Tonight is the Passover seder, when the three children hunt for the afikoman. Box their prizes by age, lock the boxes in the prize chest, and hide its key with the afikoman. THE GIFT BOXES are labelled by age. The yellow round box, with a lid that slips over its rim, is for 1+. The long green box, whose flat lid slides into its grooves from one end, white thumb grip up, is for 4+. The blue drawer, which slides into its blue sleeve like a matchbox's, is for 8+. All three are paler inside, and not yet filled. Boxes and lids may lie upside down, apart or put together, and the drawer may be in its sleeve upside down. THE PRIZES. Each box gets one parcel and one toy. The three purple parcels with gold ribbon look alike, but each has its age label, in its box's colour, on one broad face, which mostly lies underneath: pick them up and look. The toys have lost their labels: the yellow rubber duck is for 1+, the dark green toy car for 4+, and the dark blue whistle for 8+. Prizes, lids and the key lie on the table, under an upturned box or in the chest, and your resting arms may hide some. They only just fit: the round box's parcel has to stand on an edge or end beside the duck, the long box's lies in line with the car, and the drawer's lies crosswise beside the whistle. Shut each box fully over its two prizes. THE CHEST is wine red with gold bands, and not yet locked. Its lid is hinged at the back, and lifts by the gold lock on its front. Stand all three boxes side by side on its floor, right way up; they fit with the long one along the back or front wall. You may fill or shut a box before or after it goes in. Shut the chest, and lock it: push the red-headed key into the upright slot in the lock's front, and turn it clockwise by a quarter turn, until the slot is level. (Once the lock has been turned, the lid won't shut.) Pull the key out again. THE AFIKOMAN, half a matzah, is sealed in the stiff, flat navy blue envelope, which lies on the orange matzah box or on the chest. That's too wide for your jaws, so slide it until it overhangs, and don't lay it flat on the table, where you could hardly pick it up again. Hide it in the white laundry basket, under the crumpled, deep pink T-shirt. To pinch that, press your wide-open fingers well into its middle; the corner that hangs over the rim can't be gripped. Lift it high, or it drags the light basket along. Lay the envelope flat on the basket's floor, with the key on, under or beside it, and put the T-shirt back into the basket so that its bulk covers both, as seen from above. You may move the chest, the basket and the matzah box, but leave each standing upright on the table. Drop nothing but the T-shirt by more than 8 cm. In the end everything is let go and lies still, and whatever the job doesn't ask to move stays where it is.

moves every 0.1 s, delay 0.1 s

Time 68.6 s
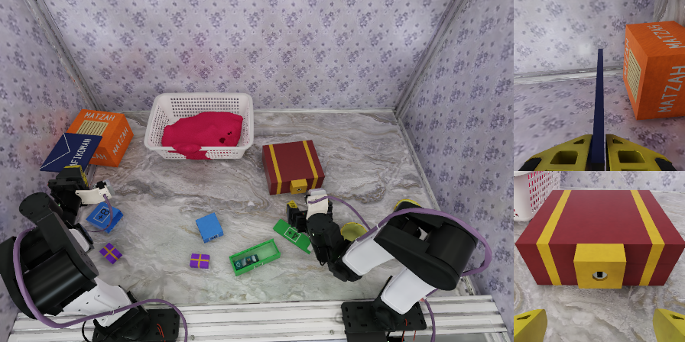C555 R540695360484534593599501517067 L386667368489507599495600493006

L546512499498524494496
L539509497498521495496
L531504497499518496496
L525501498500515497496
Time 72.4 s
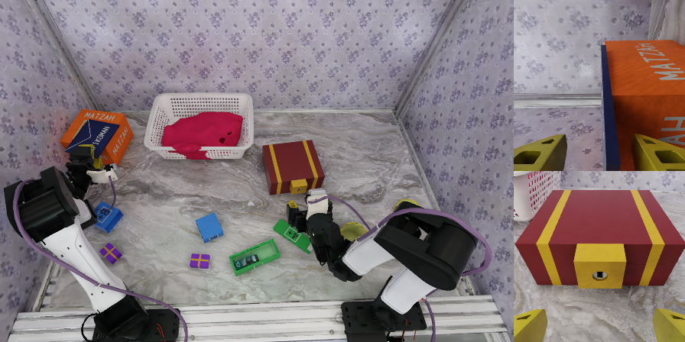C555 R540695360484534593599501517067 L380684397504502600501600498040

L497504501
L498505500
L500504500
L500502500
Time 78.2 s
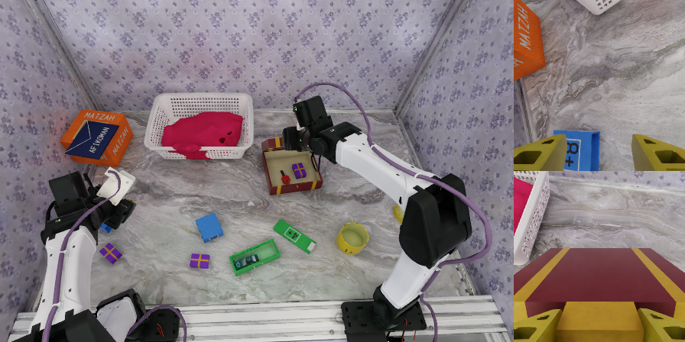C555 R534666396488572568599501516046 L416677351503571570587533463040

R494492554 L524501454454467485500
R494496551 L520501469464476491500
R495501544502499500500 L510503478477483496500
R495504540503499500500 L502502486485488498500
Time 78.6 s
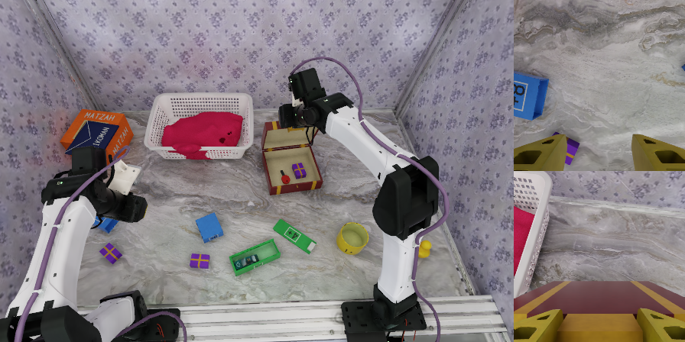C555 R531660412489574566599501516046 L426674341504594535598503481040

R496505538504499500500 L498503490491491499500
R496505538505499500500 L498501495494494499500
R497505530504499500500 L498501499495495499500
R498505522504499500500 L499500500496496499500
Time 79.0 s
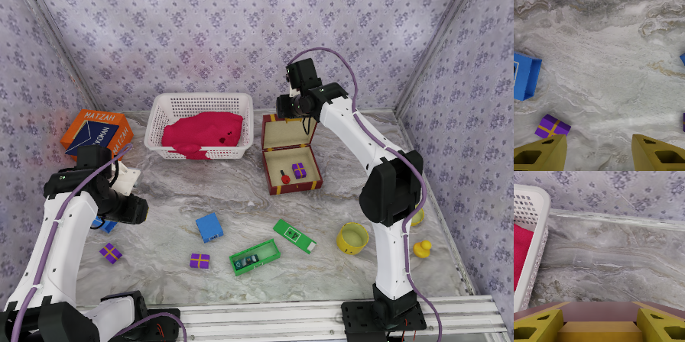C555 R530660420488573567599502515046 L427674338503596529599501487040

R498505516503499500500 L499500500497497499500
R499505515503499500500
R499505515503499500520
R498505515503499500520
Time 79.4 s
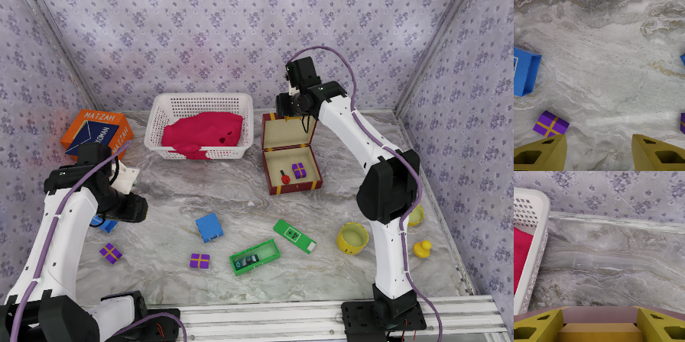C555 R529660421488573567599502515050 L426674338503596526599500490040

R499505513503499500512
R499504509
R499501506
R499500503
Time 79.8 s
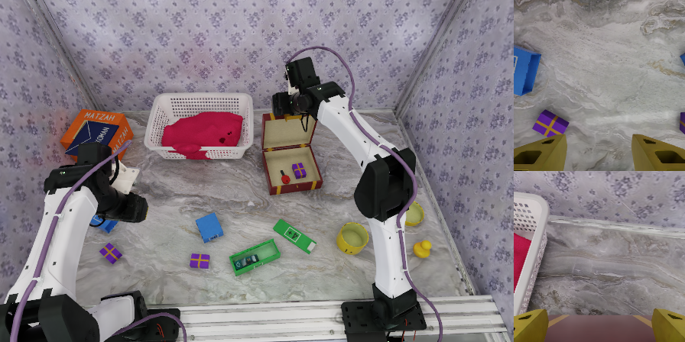C555 R529661424488572568599502516066 L426674338503597526600500490040

hold
R500502500
R502497491
R504492483498501499500
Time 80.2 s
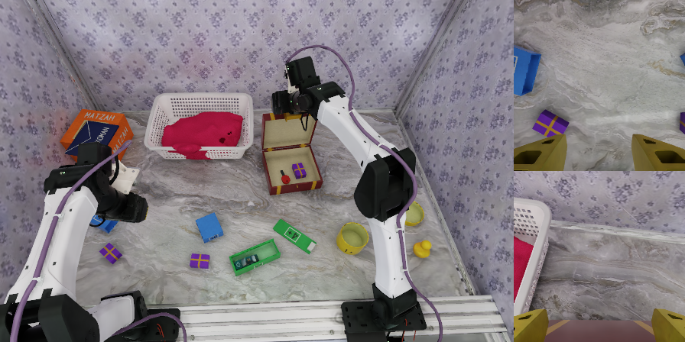C555 R529660425487571569599502517066 L426674338503597526600500490040

R505482473
R507467464
R506455462
R506453464502500501500
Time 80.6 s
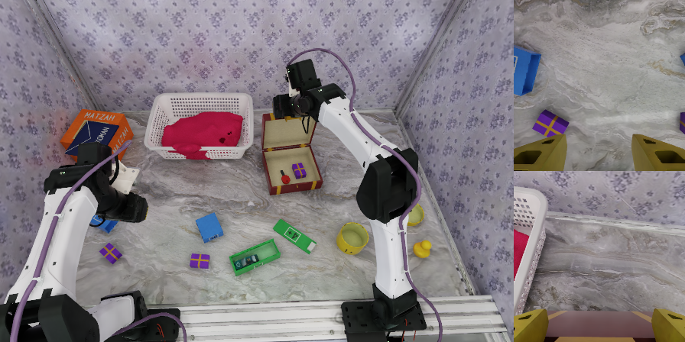C555 R530660422488573568599501517066 L426674338503597526600500490040

R503466471
R501483476
R500494480497501499500
R501497481496501498500
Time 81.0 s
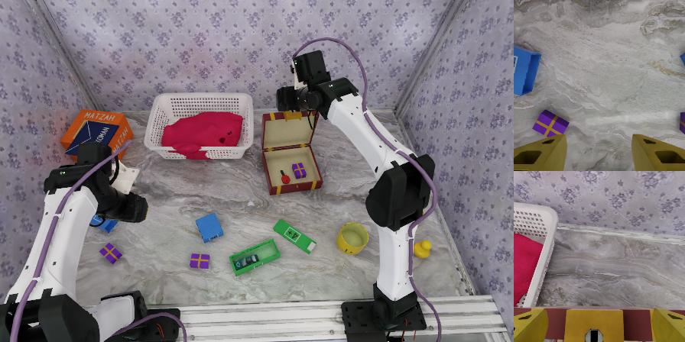C555 R531651418486569571598502517066 L426674338503597526600500490040

R501496482497501499500
R501495483497501499500
R502492486
R503489491
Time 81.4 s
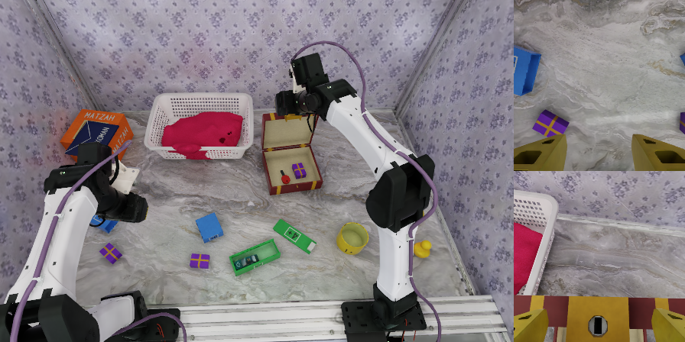C555 R531653416486572568598502518066 L426674338503597526600500490040

R504490495
R503495499
hold
R500503502
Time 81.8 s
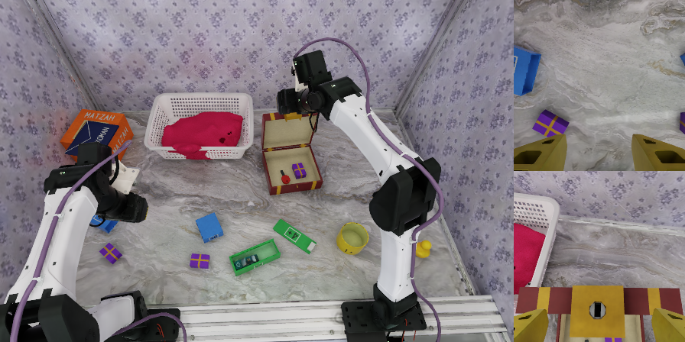C555 R531649413487571569599502517066 L426674338503597526600500490040

R499504502
R499503502
R499503502
R499503502
R499503502
R499503502
R499503502
R499503502
R490501490500499500515
R482499478500499500515
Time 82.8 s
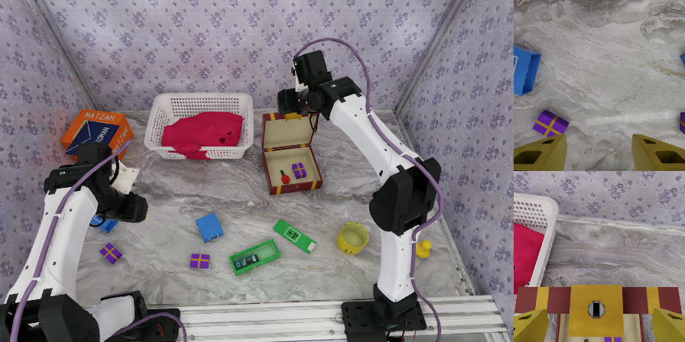C555 R532649413487572569599502516070 L426674338503597526600500490040

R466496457500497500508
R455484441502496502500
R450473432506496504500
R450470431507496505500
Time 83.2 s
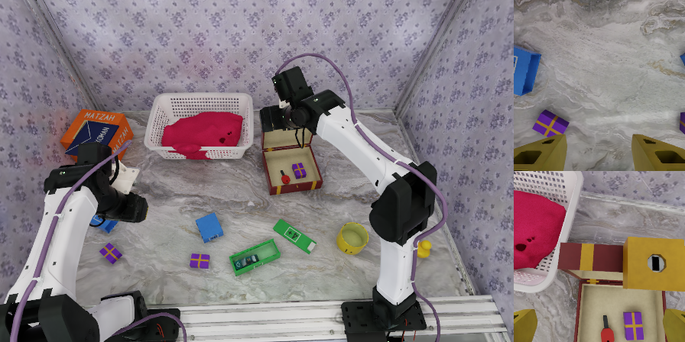C555 R519653399485575565597500523080 L426674338503597526600500490040

R452485436506497505500
R452501442506498506500
R455523447504498505500
R456533451505498506500
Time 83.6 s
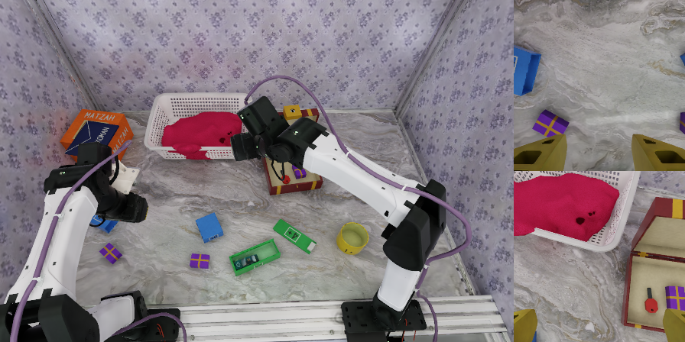C555 R501653375477573565595501532080 L426674338503597526600500490040

R459539457505499507500
R460541461506500509500
R460542463506500510500
R459549464505500509500
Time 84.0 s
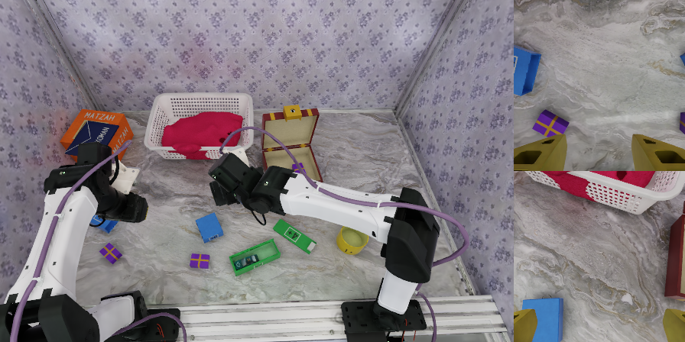C555 R490669358475574562592500538080 L426674338503597526600500490040

R460557464503499506500
R462566463502498503500
R473557470501499500500
R481544477501499500500
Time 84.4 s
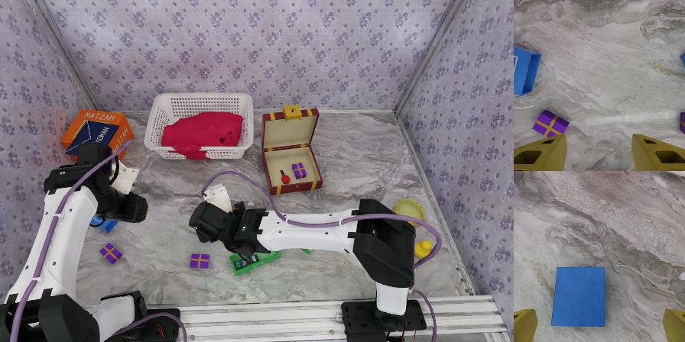C555 R477689341469573561590501544080 L426674338503597526600500490040

R490523491
R497510500502502502500
R501506504502503501500
R502506504
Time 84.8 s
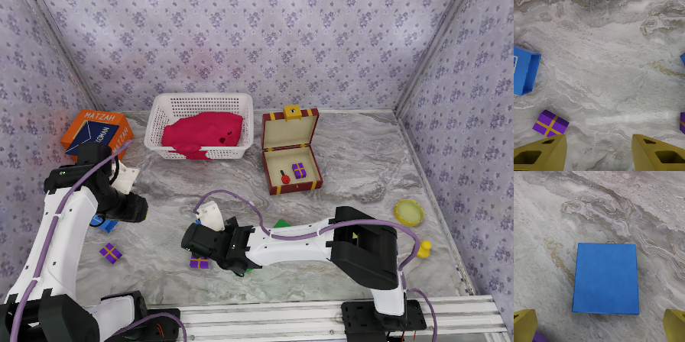C555 R473696336467572560589502546080 L426674338503597526600500490040

R503507503
R503507503
R503507502
R503506501
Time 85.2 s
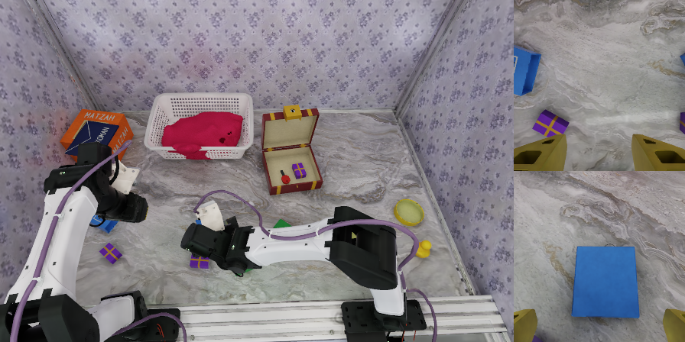C555 R472696336467572562589502545080 L426674338503597526600500490040

R503504501
R502502501
hold
hold
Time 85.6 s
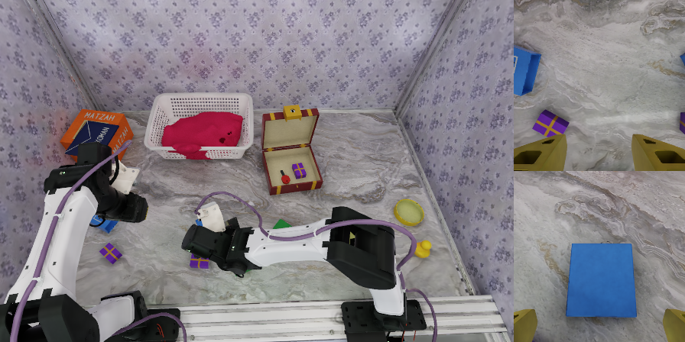C555 R473698337468572562590501544080 L426674338503597526600500490040

hold
R495506508500499500500
R490512516500499501500
R488517519
R487515521
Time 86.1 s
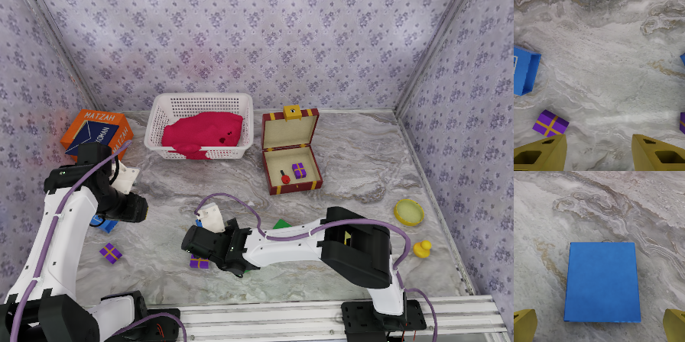C555 R473702338470572562590500543080 L426674338503597526600500490040

R483509520501497503500
R478505519501496504500
R479505518500496504500
R481507518499497503500
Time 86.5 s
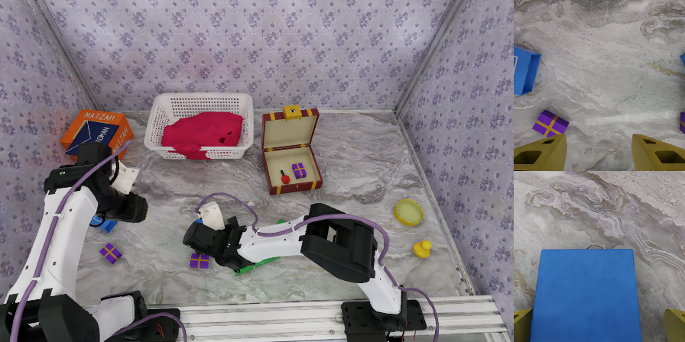C555 R472709344472572563591499542080 L426674338503597526600500490040

R484502513499497503500
R486496508499496503500
R489495503499496502500
R490495502499496502500
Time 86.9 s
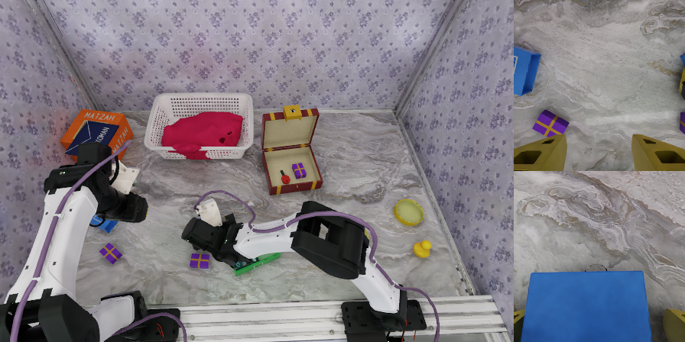C555 R470712347471572564591499541080 L426674338503597526600500490040

R490495502499496502500
R490495502499496502500
R491495503499497502500
R493495502
